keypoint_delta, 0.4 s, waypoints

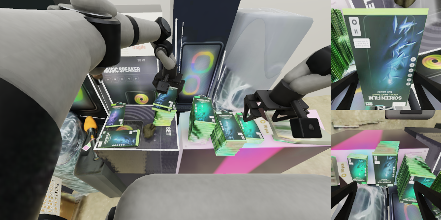R 295 300 255, 0 99 10, -100 0 0, 89. L 12 364 470, -5 100 2, -95 -5 29, 85. Base. Camera 520, 0 72 70, 100 0 0

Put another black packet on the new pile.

R500500500 L451503465512504450498497546 B500500500
